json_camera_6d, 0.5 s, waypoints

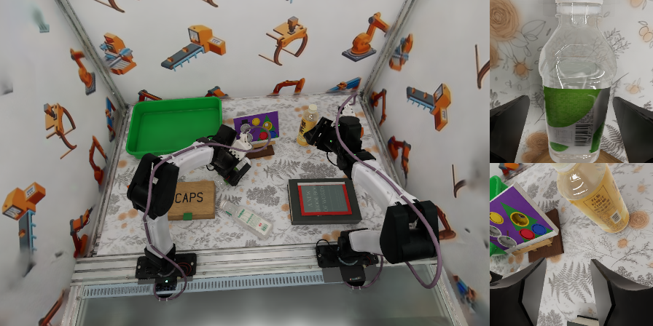R 245 -96 961, -25 -50 83, 88 24 42, 49. L -65 45 1056, 30 27 91, 67 62 -40, 95. Camera 950, -2 -52 -85
{"right": {"position": [0.245, -0.096, 0.961], "rotation": [0.411, -0.829, -0.379, 0.875, 0.243, 0.418], "gripper": 0.049}, "left": {"position": [-0.065, 0.045, 1.056], "rotation": [0.676, -0.736, -0.010, 0.671, 0.622, -0.404], "gripper": 0.095}}

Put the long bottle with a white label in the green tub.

{"right": {"position": [0.245, -0.096, 0.961], "rotation": [0.411, -0.829, -0.379, 0.875, 0.243, 0.418], "gripper": 0.050}, "left": {"position": [-0.065, 0.052, 1.064], "rotation": [0.677, -0.736, -0.016, 0.671, 0.625, -0.399], "gripper": 0.096}}
